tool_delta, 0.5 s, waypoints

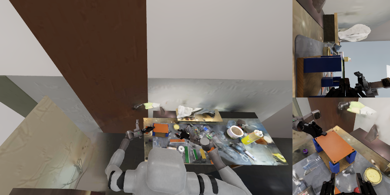R 284 1036 458, -63 51 58, 67 -1 74, 44. L 69 1109 545, 94 -1 34, -1 -100 -1, 3. Camera 1197, -1 76 65, 100 1 0

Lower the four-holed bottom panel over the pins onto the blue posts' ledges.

R500501500500500500499 L499492499501500500497
